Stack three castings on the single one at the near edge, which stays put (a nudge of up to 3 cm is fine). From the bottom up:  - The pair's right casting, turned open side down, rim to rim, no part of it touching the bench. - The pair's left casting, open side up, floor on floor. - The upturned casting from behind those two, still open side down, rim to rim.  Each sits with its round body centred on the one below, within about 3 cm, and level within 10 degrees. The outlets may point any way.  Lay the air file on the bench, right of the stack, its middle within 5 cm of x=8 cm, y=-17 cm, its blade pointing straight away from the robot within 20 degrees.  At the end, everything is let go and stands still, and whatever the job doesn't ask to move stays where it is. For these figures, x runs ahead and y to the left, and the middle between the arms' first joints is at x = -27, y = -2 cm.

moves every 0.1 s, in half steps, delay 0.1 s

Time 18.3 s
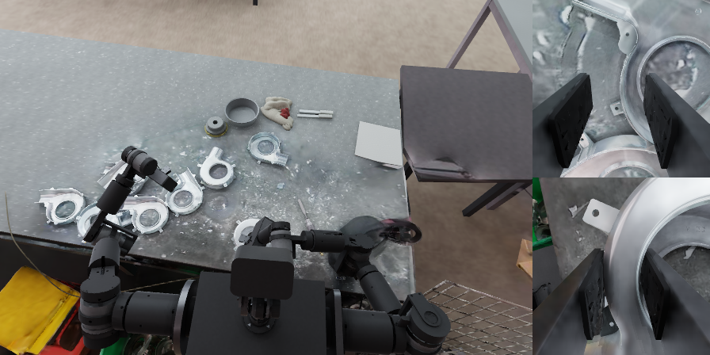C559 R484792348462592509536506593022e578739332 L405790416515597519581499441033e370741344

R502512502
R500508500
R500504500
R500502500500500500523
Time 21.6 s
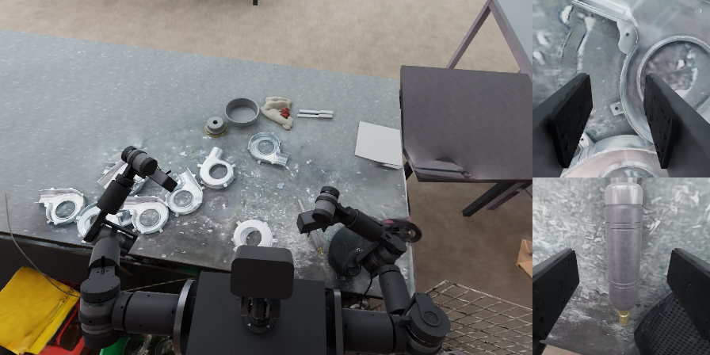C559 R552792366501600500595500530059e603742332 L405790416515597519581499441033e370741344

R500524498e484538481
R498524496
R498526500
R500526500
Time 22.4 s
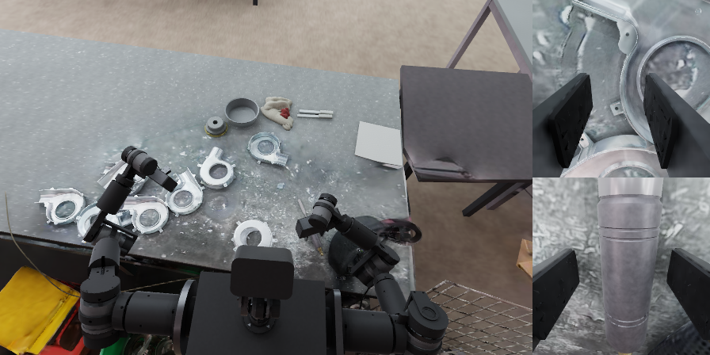C559 R552802365500600500595500531048e601751327 L405790416515597519581499441033e370741344

R500500500500500500462
R500500500500500500471
R500500500500500500471
R500500500500500500471
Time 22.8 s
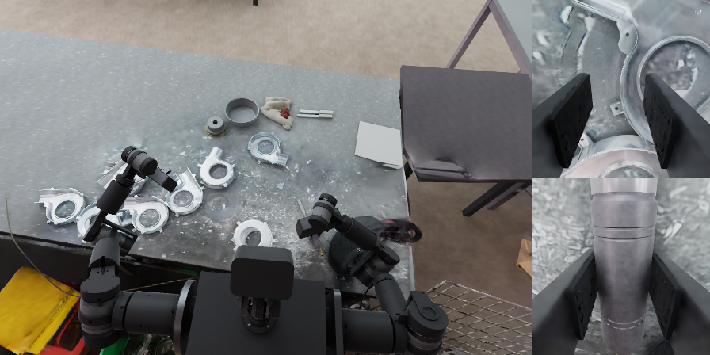C559 R552802365500600500595500531029e601751327 L405790416515597519581499441033e370741344

R500486500
R500472500
R500454502
R500442502
R498464502e485492507
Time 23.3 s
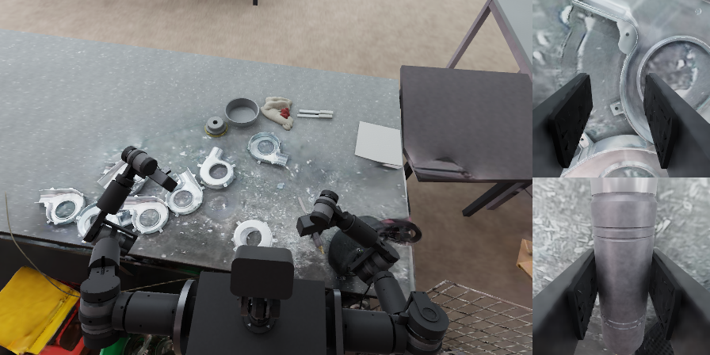C559 R553795365500600500595500531029e600749329 L405790416515597519581499441033e370741344

R498490500e488504499
hold
hold
hold
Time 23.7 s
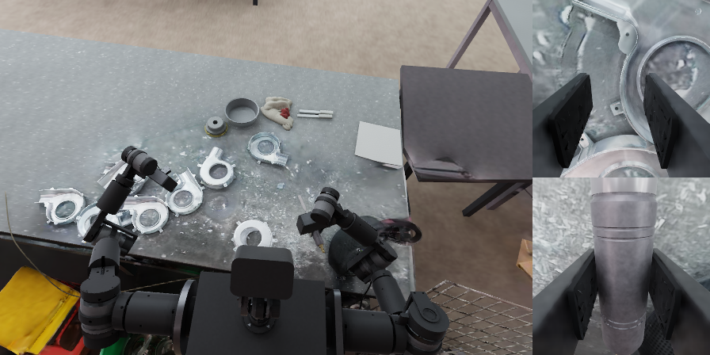C559 R552793365500600500595500531029e598748329 L405790416515597519581499441033e370741344

hold
R498500498500504500490e498500500
R491500489500510500490e498502500
R482500477500518500490e496502498
R477500466500524500490e496504498
R474502458500526500490e494504497
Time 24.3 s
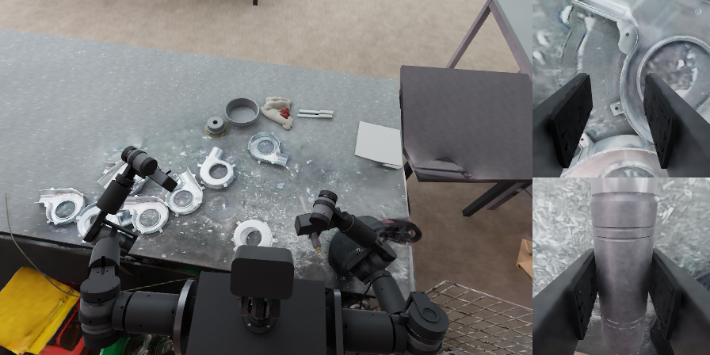C559 R550792362500600500598500520029e598748329 L405790416515597519581499441033e370741344

R474502456500528500490e494506497
R476502456500528500490e494504497
R481502459500524498490e494504499
R485502467500518498490e494502499
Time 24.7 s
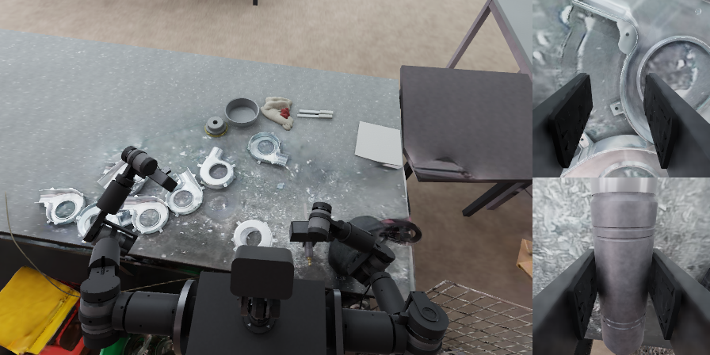C559 R544793353500600500600500499029e597749328 L405790416515597519581499441033e370741344

R490502481500510500490e498502498
R497502492e500502498
hold
hold
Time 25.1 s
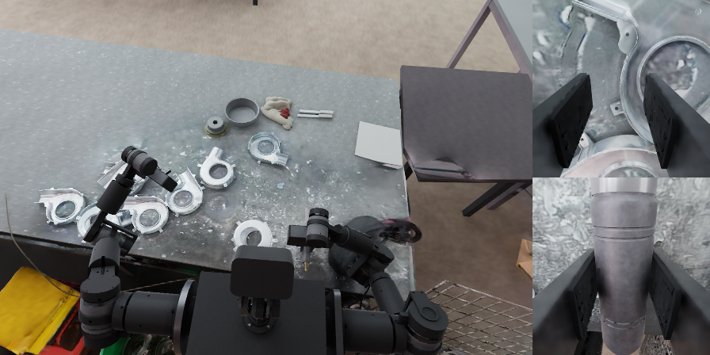C559 R543793349500600500600500492029e596750328 L405790416515597519581499441033e370741344

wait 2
R500512500
R500524500
R500522500
R500524500
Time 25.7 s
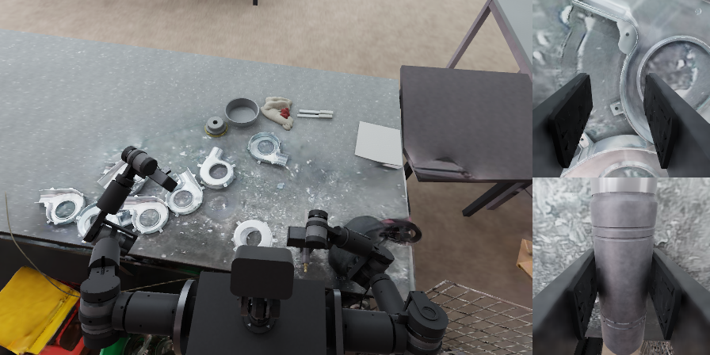C559 R543796349501600500600499492029e597751327 L405790416515597519581499441033e370741344

R500528500
R500522500
R500516500e495516488
R500516500e495514488
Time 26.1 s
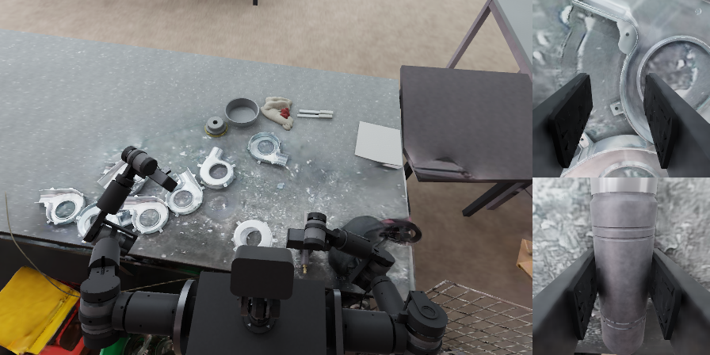C559 R543801349500600500600500492029e597753326 L405790416515597519581499441033e370741344

R500512498
R500506498
R500502500498502500523
R500500500500502500523
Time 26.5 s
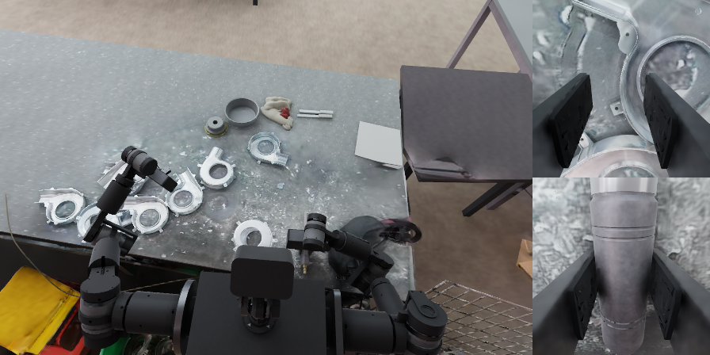C559 R543802349500600500600500492032e597755324 L405790416515597519581499441033e370741344

R500500500500500500517
hold
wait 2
R500472500
R500442500
